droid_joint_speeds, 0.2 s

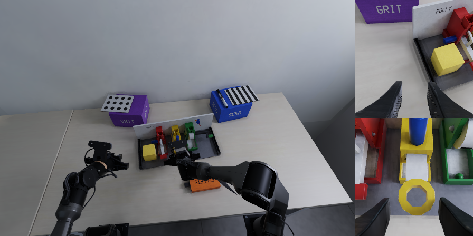R joints 59 111 -64 -56 36 94, 315 7 79, 63 8 -77, 14 -99 1, 54. L joints 2 55 -35 -20 33 28, 266 271 205, 69 -15 -71, -21 -98 0, 29. Camera -77 17 874, 62 -1 -79, -6 -100 -3

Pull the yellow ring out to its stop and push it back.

[-0.03, 0.06, -0.01, -0.05, -0.04, 0.04, 0.46, 0.00, 0.00, 0.00, 0.00, 0.00, 0.00, 0.70]
